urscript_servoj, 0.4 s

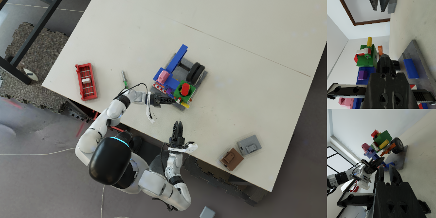R joints 4 -44 48 -8 79 -46 13, 275 -132 95, 94 31 16, 33 -65 -68, 16. L joints -67 8 -80 84 46 -49 52, 361 -74 93, 33 -95 1, 6 1 -100, 0. Camera 27 -169 1398, 21 9 -97, 41 -91 0
servoj([0.0728, -0.7648, 0.8348, -0.1317, 1.3795, -0.8049, 0.2284]) # right
rq_move(208) # right
servoj([-1.1775, 0.1400, -1.3924, 1.4692, 0.8100, -0.8483, 0.9139]) # left
rq_move(255) # left

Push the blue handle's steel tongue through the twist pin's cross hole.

servoj([-1.1777, 0.1446, -1.3842, 1.4669, 0.7979, -0.8489, 0.9100]) # left
